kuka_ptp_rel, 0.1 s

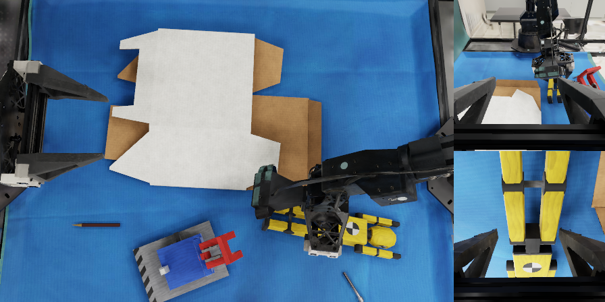R joints 9 11 32 21 54 2, -108 -167 46, -28 -13 -95, 96 -14 -26, 68. L joints 0 -54 68 0 -10 0, 0 179 307, 0 -100 -6, -100 0 1, 68. Camera -129 24 789, 20 -2 -98, 1 -100 2

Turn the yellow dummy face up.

R: PTP_REL {A1 0.12, A2 0.19, A3 0.02, A4 0.09, A5 -0.23, A6 0.00}
